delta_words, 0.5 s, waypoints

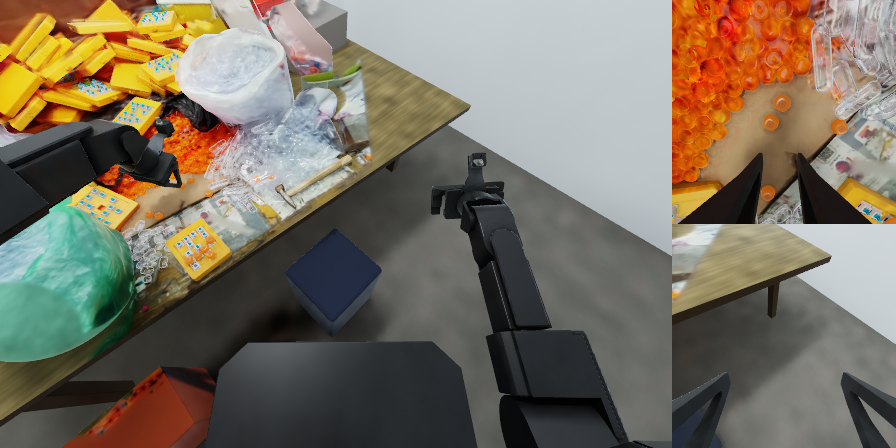R 296 513 388, 8 55 83, 99 -14 -1, 99. L -388 528 412, 5 98 19, 97 0 -25, 31. Base. Camera 584, 2 87 49, 100 -2 0

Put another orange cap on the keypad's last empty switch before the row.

R right 0 L left 8 down 6 away 15 ccw 3 open 1 B500500500
